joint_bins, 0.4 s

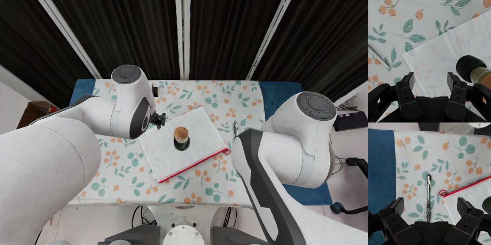R joints -21 -28 27 -157 16 130 123, 367 -222 220, 0 0 -100, -6 100 0, 85. L joints -49 3 38 -139 -4 142 -55, 478 156 156, 0 0 -100, 3 -100 0, 54. Camera 189 10 864, 40 2 -92, 3 -100 -1

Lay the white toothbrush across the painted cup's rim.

128 128 128 128 128 128 128 254 143 144 132 128 106 139 126 150
